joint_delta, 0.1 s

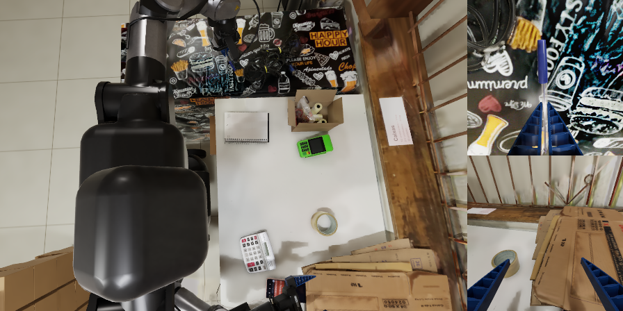R joints 7 -10 -30 -120 115 -52 43, 434 -321 218, 93 23 -28, 24 -97 -1, 101. L joints -3 82 -26 -57 -74 -62 13, 189 627 54, 2 -8 -100, -91 -41 2, 6. Camera 190 3 1000, 1 16 -99, 100 -6 0

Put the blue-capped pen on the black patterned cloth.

L478474491529485502510494
